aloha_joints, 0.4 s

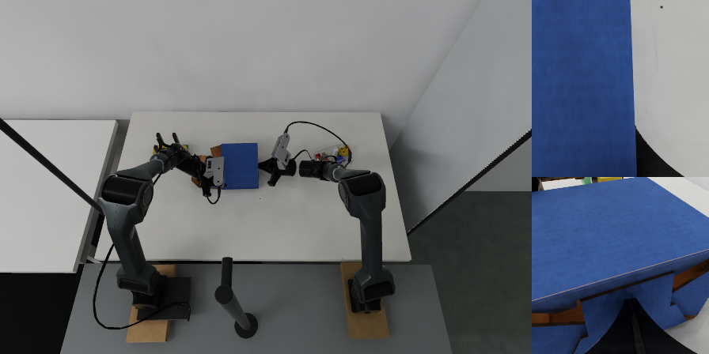R joints 12 130 -69 -75 -55 34, 408 4 55, 27 87 -41, 95 -30 -1, 0. L joints -12 111 -64 -47 49 110, 341 137 40, 1 -54 -84, -100 -5 2, 2. Camera -160 -27 1014, 48 1 -88, 3 -100 0
[-0.214, 1.929, -1.123, -0.829, 0.859, 1.914, 0.03, 0.214, 2.270, -1.204, -1.315, -0.966, 0.593, 0.00]

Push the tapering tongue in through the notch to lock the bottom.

[-0.213, 1.929, -1.123, -0.829, 0.861, 1.916, 0.00, 0.264, 2.291, -1.229, -1.275, -0.947, 0.589, 0.00]
